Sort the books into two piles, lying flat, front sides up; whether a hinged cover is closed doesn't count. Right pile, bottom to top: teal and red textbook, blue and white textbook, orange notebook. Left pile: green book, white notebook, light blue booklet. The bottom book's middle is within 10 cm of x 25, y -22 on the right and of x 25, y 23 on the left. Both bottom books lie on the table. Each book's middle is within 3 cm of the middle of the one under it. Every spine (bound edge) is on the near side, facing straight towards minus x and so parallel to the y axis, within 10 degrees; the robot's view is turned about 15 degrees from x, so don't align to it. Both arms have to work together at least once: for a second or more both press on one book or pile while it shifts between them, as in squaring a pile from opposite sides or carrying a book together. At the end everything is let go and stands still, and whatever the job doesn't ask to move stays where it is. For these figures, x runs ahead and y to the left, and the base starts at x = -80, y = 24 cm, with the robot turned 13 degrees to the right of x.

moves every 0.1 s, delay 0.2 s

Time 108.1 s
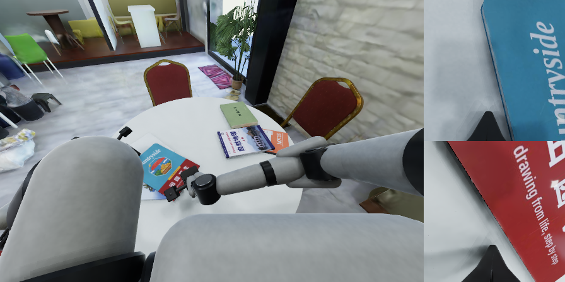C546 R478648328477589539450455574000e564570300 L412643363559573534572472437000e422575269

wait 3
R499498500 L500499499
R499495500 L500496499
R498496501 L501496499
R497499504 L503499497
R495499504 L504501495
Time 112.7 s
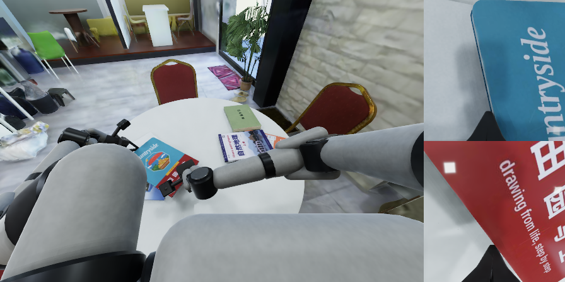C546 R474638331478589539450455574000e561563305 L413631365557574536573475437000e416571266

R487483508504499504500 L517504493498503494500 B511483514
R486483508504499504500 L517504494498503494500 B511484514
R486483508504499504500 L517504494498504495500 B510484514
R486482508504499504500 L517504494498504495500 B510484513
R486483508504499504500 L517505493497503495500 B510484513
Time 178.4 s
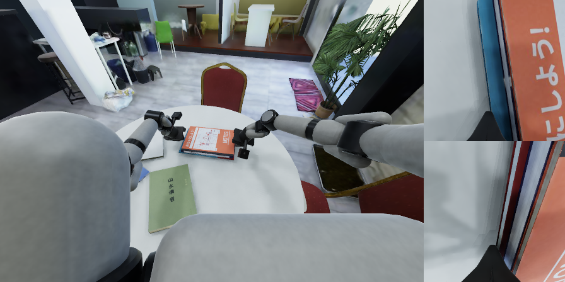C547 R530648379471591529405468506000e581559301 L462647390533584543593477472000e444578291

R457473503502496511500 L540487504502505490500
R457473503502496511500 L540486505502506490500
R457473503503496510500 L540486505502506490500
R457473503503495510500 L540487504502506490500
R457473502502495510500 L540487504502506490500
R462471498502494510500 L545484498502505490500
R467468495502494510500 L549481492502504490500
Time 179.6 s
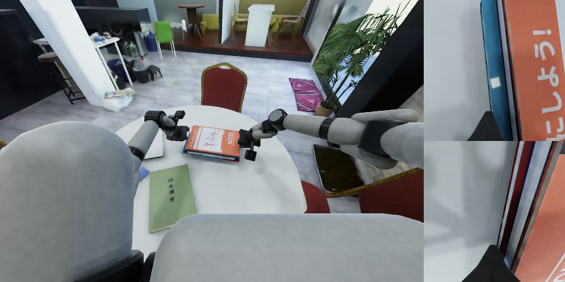C547 R537645373471592528405469504000e588555297 L468641384532583545594478474000e442585283

R482473484502492511500 L557487471501502490500
R487475485502492510500 L561491470500502489500
R486476484503491510500 L559492469500502489500
R484478485503492510500 L556493470501502489500e536533476
R482482486502492511500 L554496472501502489500e540531476
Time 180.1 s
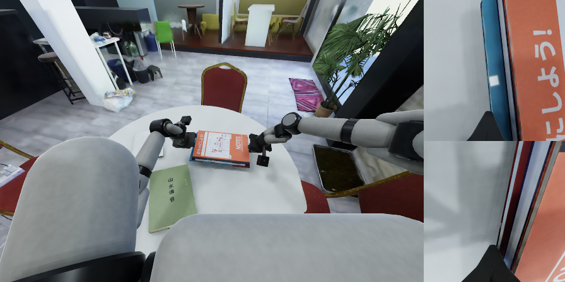C547 R547645364469592525405468498000e597551292 L478641372528584547596479480000e446597274

R479484489502492511500 L551497477500502489500
R476485490502493511500 L548496480500503489500
R468485492501493511500 L540494487501503490500
R466488494501494511500 L538494491502504490500e524509491
R465490495501494511500 L538495493502504491500e525509492
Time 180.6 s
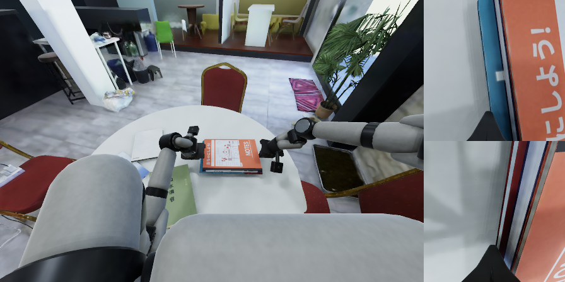C547 R556646358467591524405468493000e602548288 L487645360527584547596477485000e458608263

R466491495501495510500 L540494493501504489500
R465491495501495510500 L538494494501505489500
R463488497501495510500 L536491497502506490500
R461487499501495511500 L535491498502506490500e517503498
R460489500501495511500 L534492499502505490500e518503497
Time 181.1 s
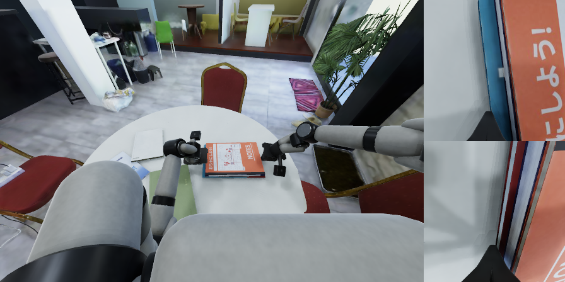C547 R559648355467592524405468492000e603549287 L489648356526585547597477487000e464611258

R461489501501495511500 L535491500502505489500
R459489500501495511500 L532492499501505490500
R458488500501496511500 L531495498501506490500
R459487500501496510500 L531494499501506490500
R459486500501495510500 L531492500501506490500e510501501
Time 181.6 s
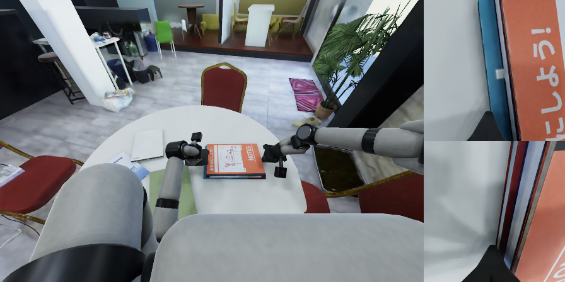C547 R560650355467591523406468491000e603550287 L490650355526584547597477487000e467612257

R459485501501495510500 L532491500501505490500e511501501
R459485501501495510500 L532488501502505490500
R459485501501495510500 L531488500502505490500
R459485501501495510500 L531489500501506490500
R458485501501495510500 L531489500501506490500
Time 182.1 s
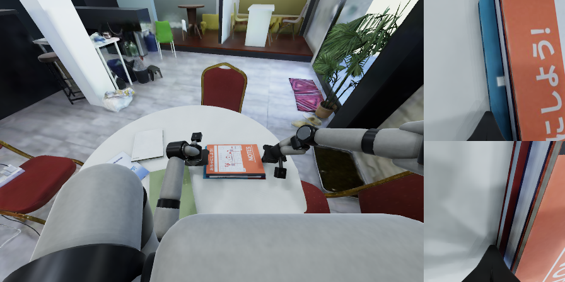C547 R560651355467591524406468491000e603550287 L490650356526584548597477487000e468612257

R459485501501495510500 L531489500502505490500
R459485501501495510500 L531491499501505490500
R459485501501495510500 L531490499501506490500
R459485501501495510500 L531489500501506490500
R476490501501497507500 L519493501501504493500
R494494502501499503500 L506497502501501496500
R505496502501500501500 L497499502501500498500
R515498503501501500500 L489499502500500500500
R517496503 L487497502
R517495502 L487497502e500500499
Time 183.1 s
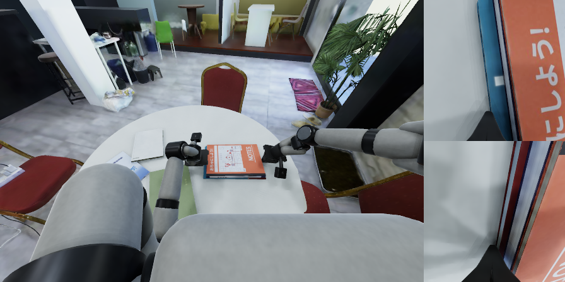C547 R560650355465591524406466491000e603550286 L490650355528584547596475486000e467612257

R509485501500502499500 L486486504e502499503
R505476500 L487477503
R490470499499505498500 L480473504500502501500
R478472494498506498500 L470472506500505501500
R465480489497507499500 L458479506500506502500
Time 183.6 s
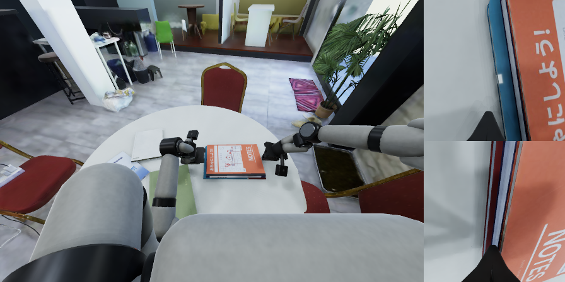C547 R557643355465590524406465494000e604547286 L486643355530584546595474484000e462610258

R461485489497509498500 L454485505499507502500
R459490489496510498500 L452492504498508502500
R455493488496509499500 L450495506498508503500
R452496488497509499500 L449497506499507503500
R452498486496509499500 L448496507499507502500
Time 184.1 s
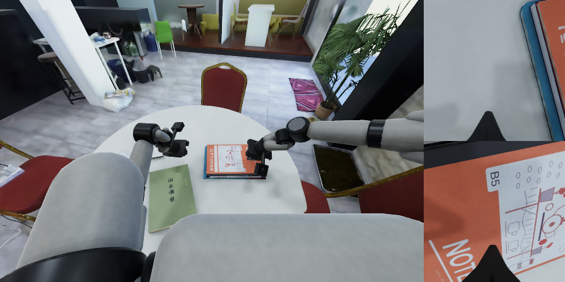C547 R537638348468592522406466508000e603544286 L470637356537585538592472472000e444602262

R451499486495509499500 L448496507499507502500e452448504
R451501484495508499500e483523511 L449496507499507503500e459446505
R450502483495508500500e480526511 L449495506499508502500
R450503483495509500500 L447495507500508502500
R451501485495509500500 L448494507500508503500
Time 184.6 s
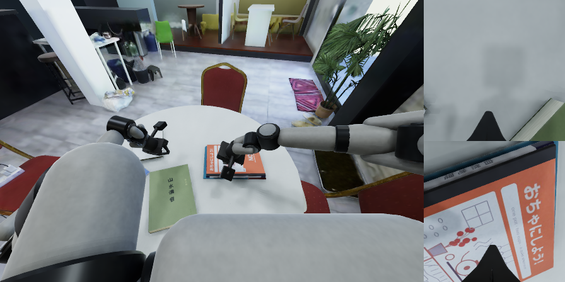C547 R507637340472594520409468525000e594553293 L447637357544586527586469458000e422579264

R448500484495508500500 L451494507499508503500
R449502483494508499500 L452493508500508502500
R449503483495508499500 L451492509500508501500
R456503486495508499500 L456493507500507501500
R461503486496507499500 L464493507500506501500
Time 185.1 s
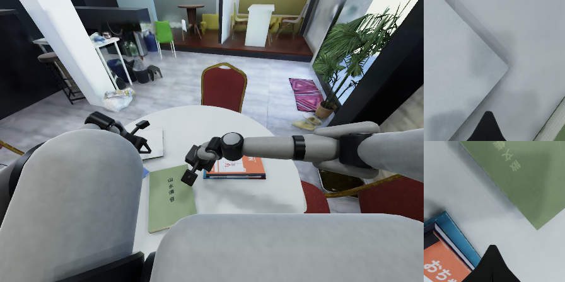C547 R479635333474595517414469542000e577564299 L424638358547587517579468447000e418566269

R473502492497505499500 L476495506501505501500
R482503494498503499500 L482496505501504501500
R495504500499503498500 L490497504
R504505502500502498500 L495497503
R507504503 L498496503
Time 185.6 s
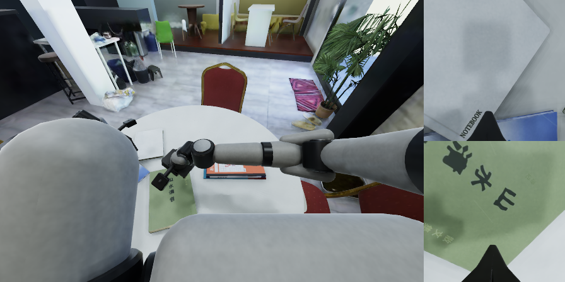C547 R464635328474596514418471549000e564570300 L413637359547587513575468442000e419563274

R508504503 L497497502
R508504503 L496497502
R508505504 L496497502
R506503502 L497498501
R505502502 L498498501
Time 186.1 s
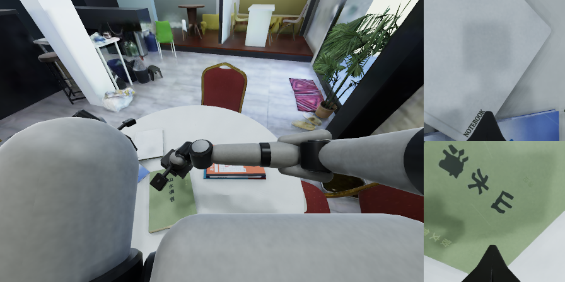C547 R464635328474596514418471549000e563570300 L412636360547587513575468441000e420562275

R504501502 L498499501
hold
hold
hold
hold
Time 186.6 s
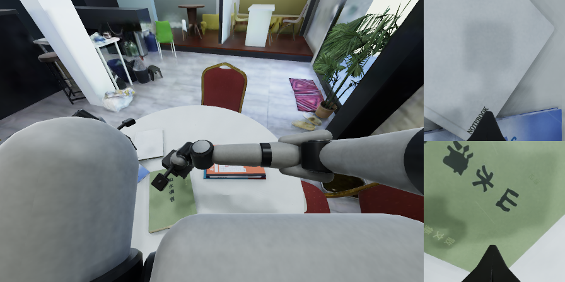C547 R465636328475596514418472549000e563570300 L412636360547587513575469441000e419562275

B499505496
B497510491
B496514488
B495517487
B495518486
B495518486
B495519486
B494519486
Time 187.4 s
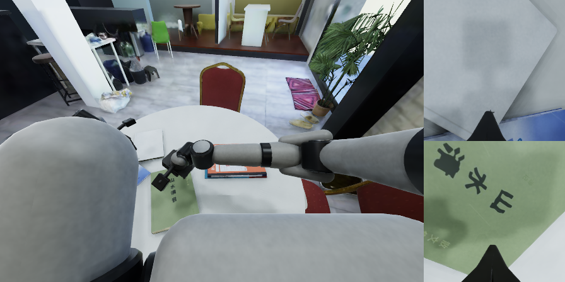C546 R464632333475596514419472551000e563566303 L412632366547587512574469440000e418558280

B494519486
B494519486
B494518486
B495518486
B495518486
